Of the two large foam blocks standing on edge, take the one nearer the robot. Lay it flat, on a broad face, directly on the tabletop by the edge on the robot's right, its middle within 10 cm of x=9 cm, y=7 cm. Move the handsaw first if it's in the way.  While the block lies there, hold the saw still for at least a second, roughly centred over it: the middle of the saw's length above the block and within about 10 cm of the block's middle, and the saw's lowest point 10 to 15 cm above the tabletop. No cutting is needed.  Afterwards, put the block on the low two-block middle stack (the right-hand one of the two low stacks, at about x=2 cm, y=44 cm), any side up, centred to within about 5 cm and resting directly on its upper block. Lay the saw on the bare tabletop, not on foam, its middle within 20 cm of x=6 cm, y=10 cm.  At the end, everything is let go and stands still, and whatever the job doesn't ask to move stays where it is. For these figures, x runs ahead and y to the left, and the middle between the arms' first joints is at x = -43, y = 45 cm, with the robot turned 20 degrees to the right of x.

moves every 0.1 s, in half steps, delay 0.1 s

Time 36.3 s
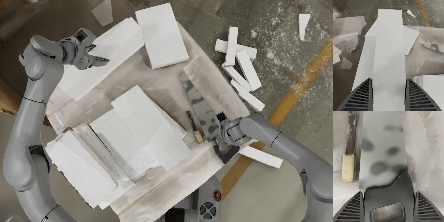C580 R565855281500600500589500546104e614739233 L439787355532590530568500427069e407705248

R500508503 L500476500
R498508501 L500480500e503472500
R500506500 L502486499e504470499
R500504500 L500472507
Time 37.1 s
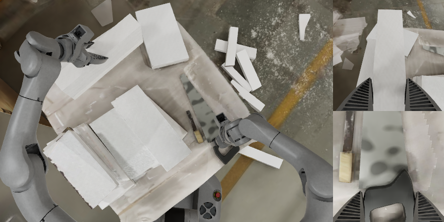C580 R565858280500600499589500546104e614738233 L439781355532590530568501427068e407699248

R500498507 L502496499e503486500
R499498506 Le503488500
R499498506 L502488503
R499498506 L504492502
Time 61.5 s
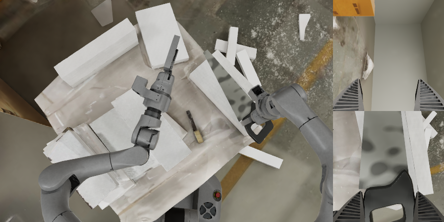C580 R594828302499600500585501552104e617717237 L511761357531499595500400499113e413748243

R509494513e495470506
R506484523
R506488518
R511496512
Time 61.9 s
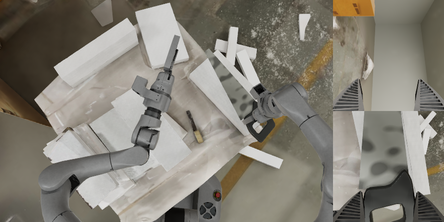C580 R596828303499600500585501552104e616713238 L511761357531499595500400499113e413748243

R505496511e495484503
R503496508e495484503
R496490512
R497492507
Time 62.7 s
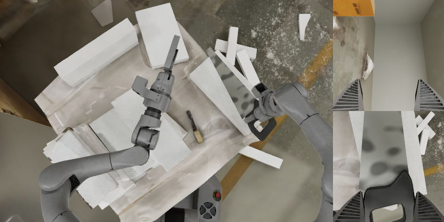C580 R597828305500600500585500552104e616711238 L511761357531499595500400499113e413748243

hold
hold
hold
hold
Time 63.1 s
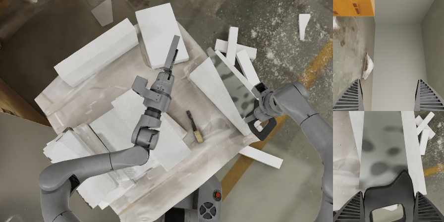C580 R597827305500600500585500552104e616711238 L511761357531499595500400499113e413748243

hold
hold
hold
hold
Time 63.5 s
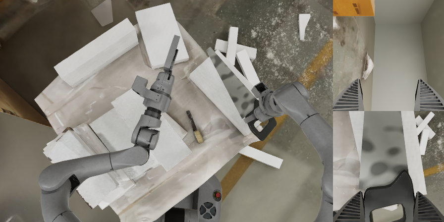C580 R597827305500600500585500552104e616711238 L511761357531499595500400499113e413748243

hold
hold
hold
hold
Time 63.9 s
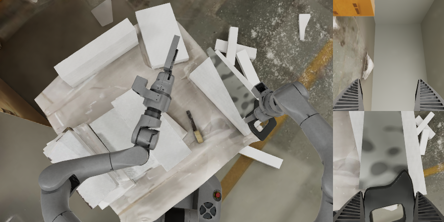C580 R597827305500600500585500552104e616711238 L511761357531499595500400499113e413748243

R476500483
R451500466
R462500471
R466502470
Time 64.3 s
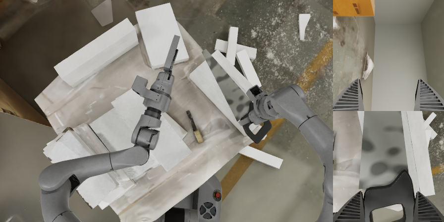C580 R591827301499600500585500552104e617711237 L511761357531499595500400499113e413748243

R452502463499502498490e503482498
R440502454e502476499
R464494484
R463496482503500500490
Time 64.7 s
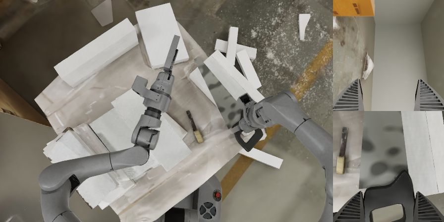C580 R581828293499600499586501551104e617709237 L511761357531499595500400499113e413748243

R452502467
R443502457
R464500474
R469522480502500499490
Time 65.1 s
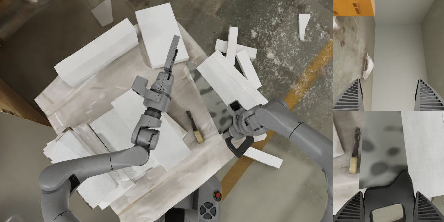C580 R572827287499600500587501550104e617708237 L511761357531499595500400499113e413748243

R468546479
R460558467
R475568476
R491574487
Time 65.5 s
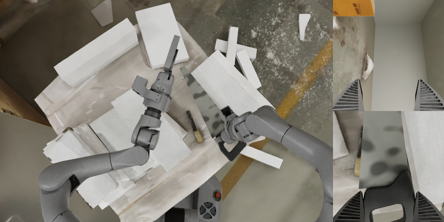C580 R565835284500600501587500550104e616711238 L511761357531499595500400499113e413748243

R501572492
R500552493
R500544493
R499540496
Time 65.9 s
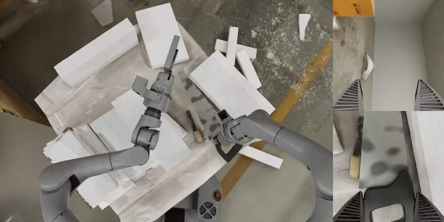C580 R565846283500600501587500550104e614717239 L511761357531499595500400499113e413748243

R501538494
R500532497
R500526497
R500516497
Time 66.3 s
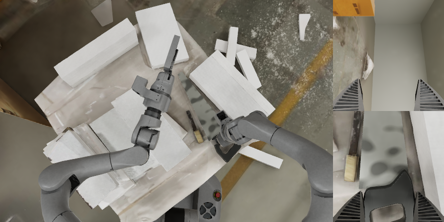C580 R565852283499600501587500550104e613721239 L511761357531499595500400499113e413748243

R502514496
R500516497
R500518497
R500516497
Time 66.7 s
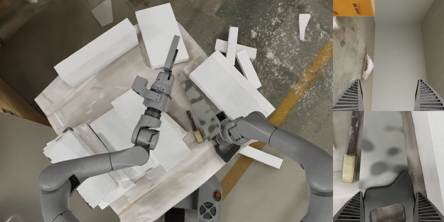C580 R565855282499600501587500550104e613722240 L511761357531499595500400499113e413748243

R502516496
R502514496e500518497
R502510499e500516497
R503508498
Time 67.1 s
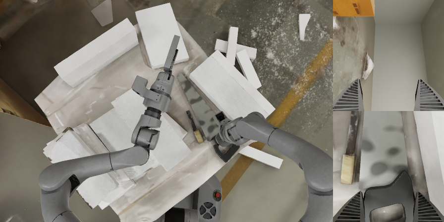C580 R564856282499600501587500550104e612724240 L511761357531499595500400499113e413748243

R503506498
hold
hold
R502480499500500500518
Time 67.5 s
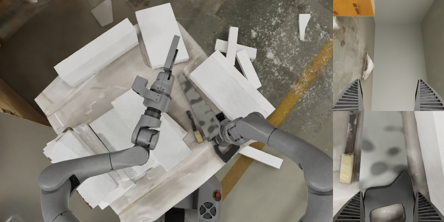C580 R565857282499600500587500550104e613724239 L511761357531499595500400499113e413748243

R502460499500502500518
R500430503500500500516
R501412504
R511400509505508507500
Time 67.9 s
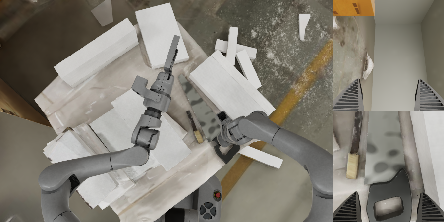C580 R565848281500600500587500549119e615720237 L511761357531499595500400499113e413748243

R525396511508516514500e562466442
R549430517510528525500e583500402
R568470516511538534500
R575494513512542538500
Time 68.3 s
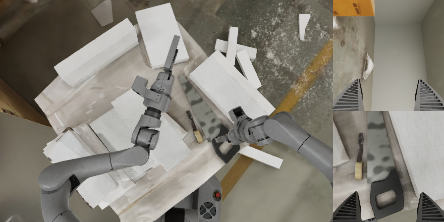C580 R571831285487599507592510538119e627715225 L511761357531499595500400499113e413748243

R572500515515542538500
R571504514515542538500
R571504514513542540500
R575504516512544538500
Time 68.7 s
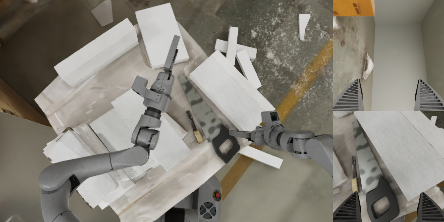C580 R584830289464590523593533514119e637721200 L511761357531499595500400499113e413748243

R578506513514544537500
R578508513514542537500
R584472553522544538500
R590460568527546538500
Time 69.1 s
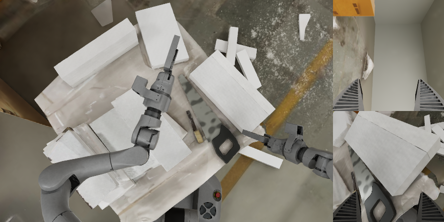C580 R597835287451577540581557490119e639723185 L511761357531499595500400499113e413748243

R586474552521542534500
R581492531517540534500
R577512512513540535500
R574522504510538535500
